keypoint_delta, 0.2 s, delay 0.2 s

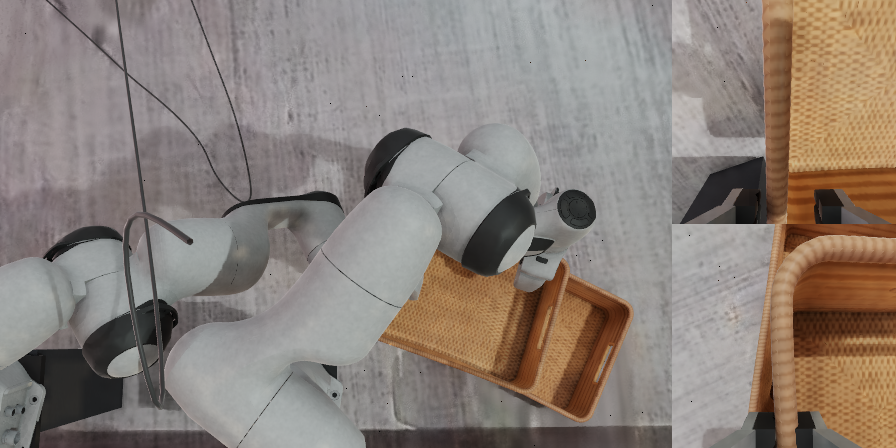R 403 1265 194, 2 100 -8, -33 -7 -94, 8. L 69 1261 115, -5 95 -31, 95 -5 -32, 29. Camera 1514, 0 98 19, 100 0 0

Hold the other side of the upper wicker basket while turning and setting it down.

R502500502498499492504500507 L498503499494500499503499497
